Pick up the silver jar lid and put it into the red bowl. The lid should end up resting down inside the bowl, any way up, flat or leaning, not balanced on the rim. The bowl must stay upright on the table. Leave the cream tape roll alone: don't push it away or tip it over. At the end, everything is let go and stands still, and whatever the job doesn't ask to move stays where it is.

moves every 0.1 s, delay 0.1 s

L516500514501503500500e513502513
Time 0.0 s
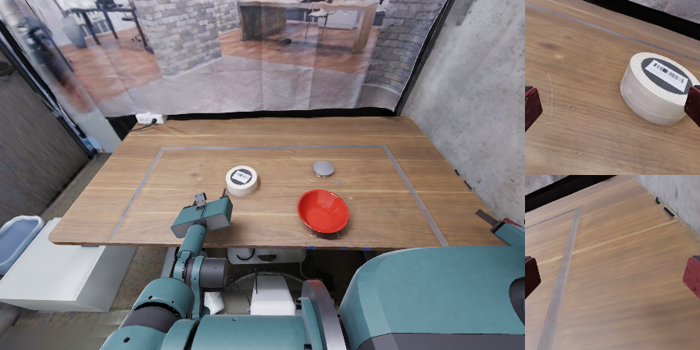C547 R669639336497535594595531492086e664644202 L461638354497534594596473513086e473660230

R502499500 L559496545504510500500e539504542
R502499500 L592479565509516500500e557500562
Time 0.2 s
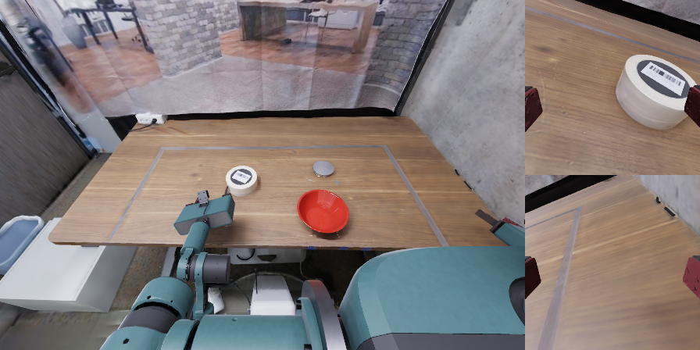C547 R669639336497535594595531492086e664644202 L466637360500533595596474509086e479661236

L581471553509514500500e548494553
L538483523504507499500e521496525
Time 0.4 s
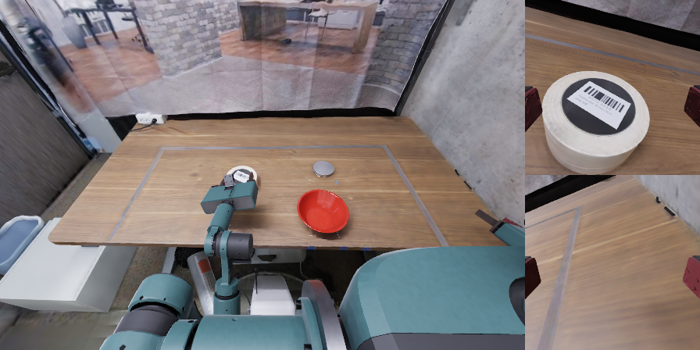C547 R669639336497535594595531491086e664644202 L481634371508528596597475499086e488661246

L509498504
L503503500
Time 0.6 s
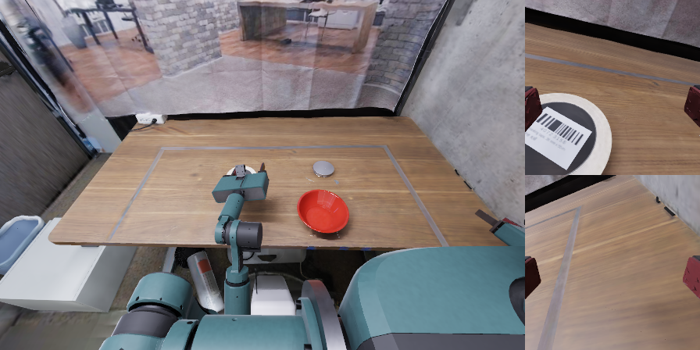C547 R669639336497535594595531491086e664644202 L490629377514523596596475492086e493660252

L503503500
L502502499
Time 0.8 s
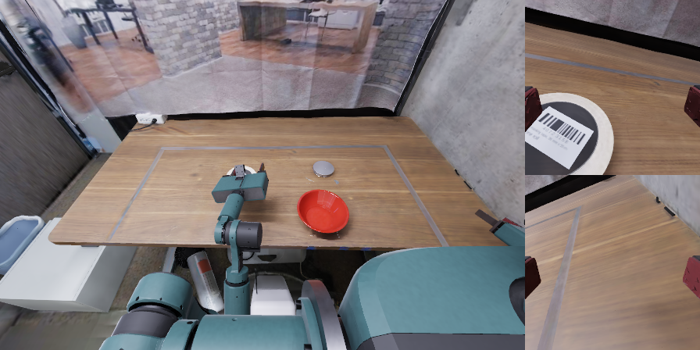C547 R669639336497535594595531492086e664644202 L490629377514523596597475492086e493660252

L503502499
L502503500
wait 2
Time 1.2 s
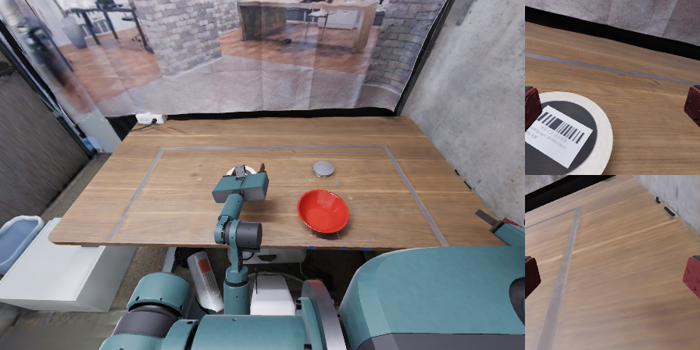C547 R669639336497535594595531492086e664644202 L490629377514524596596475492086e493660252

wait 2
L503500502e502499502
L511502507499502500500e503499507
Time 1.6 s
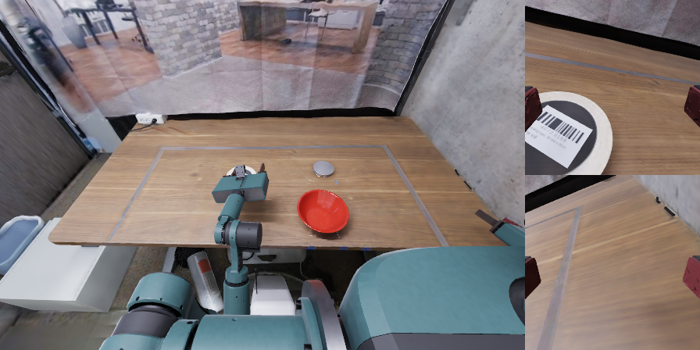C547 R669639336497535594595531492086e664644202 L491630377514524596596475492086e493660252

L520505513498504500500e503499514
L531507519496506500500e504498521
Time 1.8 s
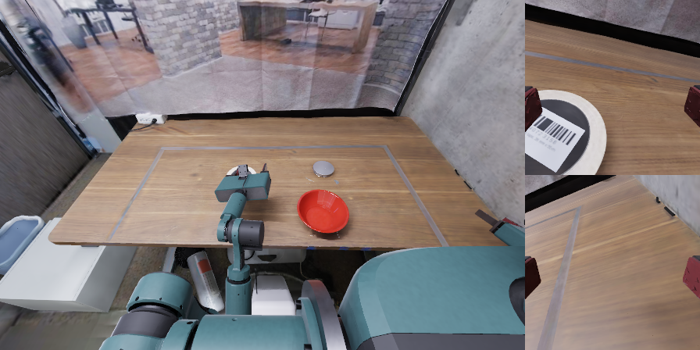C547 R669639336497535594595531492086e664644202 L494631379516525595596475490086e493659254

L539509524495507501500e505496528
L545509527495508502500e506494532
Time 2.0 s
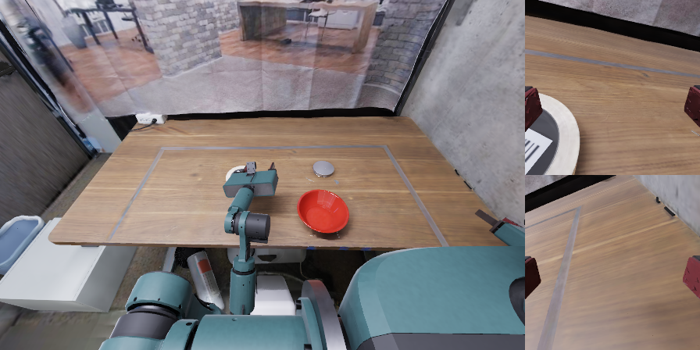C547 R669639336497535594595531492086e664644202 L501633383521529593596475486086e494659259

L552510530494510503500e507491537
L556510530493510503500e508488541
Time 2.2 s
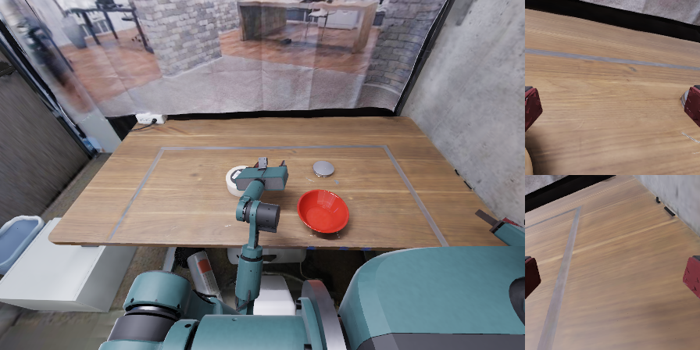C547 R669639336497535594595531492086e664644202 L512636389527533590595476481086e496657266

L558509529492510504500e509484543
L558508527492511505500e510480545
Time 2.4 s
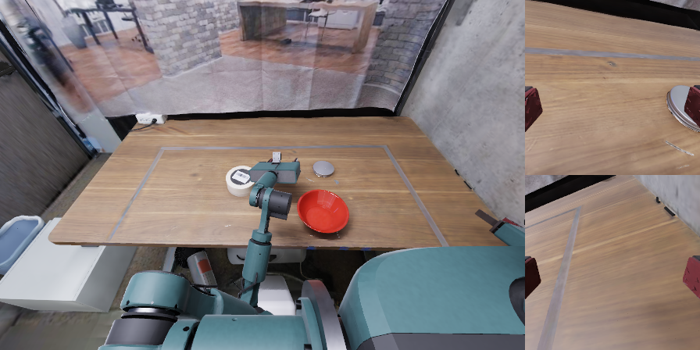C547 R669639336497535594595531492086e664644202 L524638396532540586594477475086e497654275

L556508525491511506500e510476545
L552509521490510507500e510472544
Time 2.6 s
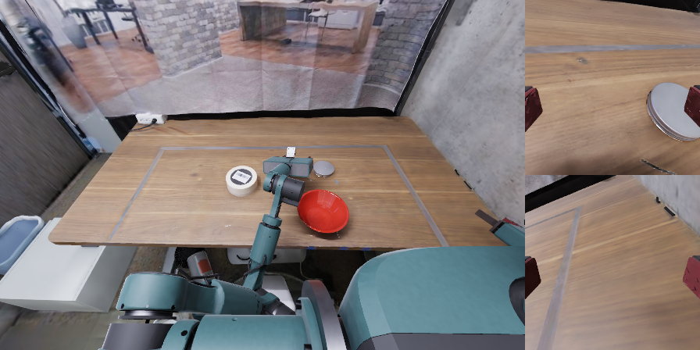C547 R669639336497535594595531492086e664644202 L537641402538547580593479468086e499650285

L548508518490509508500e510469542
L543506515490508509500e510465541
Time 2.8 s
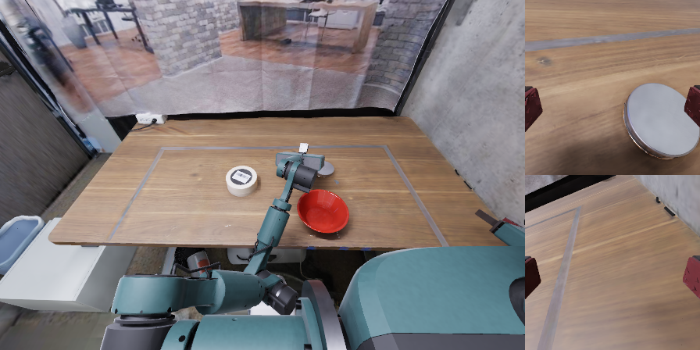C547 R669639336497535594595531492086e664644202 L548643406541555573591482463086e501644294

L536504512490507510500e510463538
L528502509491506510500e509462533
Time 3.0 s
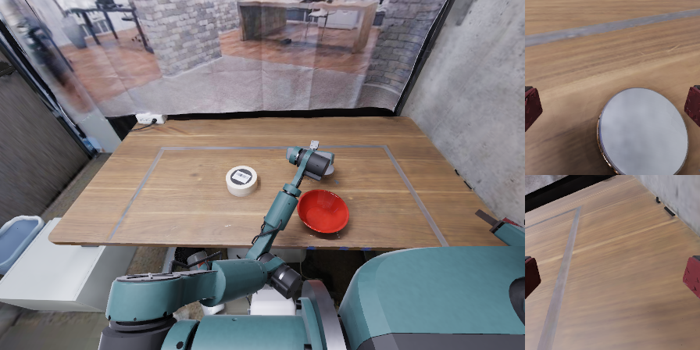C547 R669639336497535594595531492086e664644202 L557645409540564566590485459086e503636302

L521500506491505510500e508462529
L515500503491503510500e508461525
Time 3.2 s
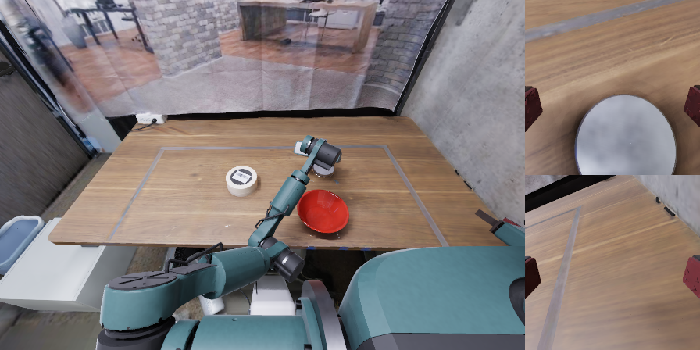C547 R669639336497535594595531492086e664644202 L563647410538571559589489456086e505628309

L509499502492502510500e508463521
L505497500493502510500e507466517
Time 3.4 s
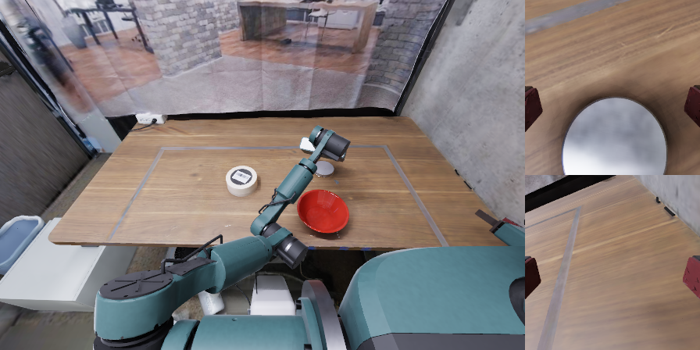C547 R669639336497535594595531492086e664644202 L565647410535577554589491455086e507622313

L501496499494501509500e506469513
L498496499495500507500e505474510
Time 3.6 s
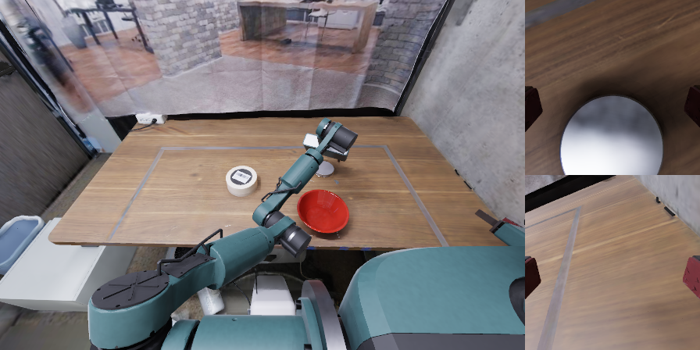C547 R669639336497535594595531492086e664644202 L567647410528583548589497454086e509613317

L498497498496499506500e504480507
L498497499498499504500e503485505
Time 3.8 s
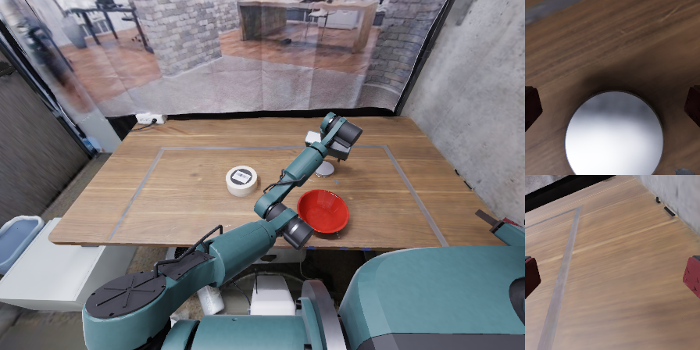C547 R669639336497535594595531492086e664644202 L566647410524586545589499455086e510608319

L498497500499500502500e502492502
Le501496501
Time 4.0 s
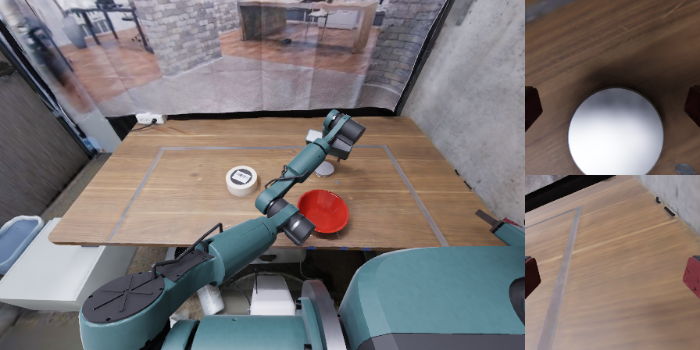C547 R669639336497535594595531492086e664644202 L566647410521587544589501455086e510605320

hold
hold
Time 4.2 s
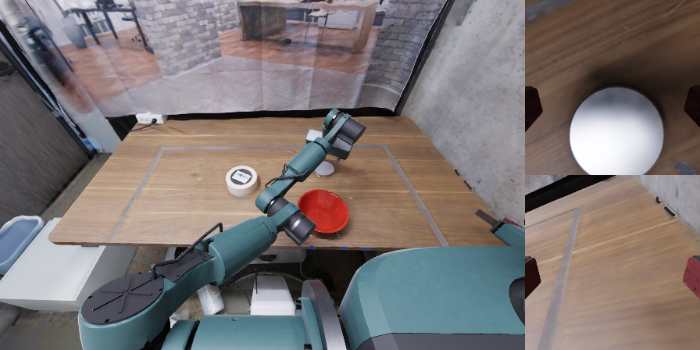C547 R669639336497535594595531492086e664644202 L566646410521588543589501455086e510605320

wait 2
L501505499
L501509498
L501512498
L501514498
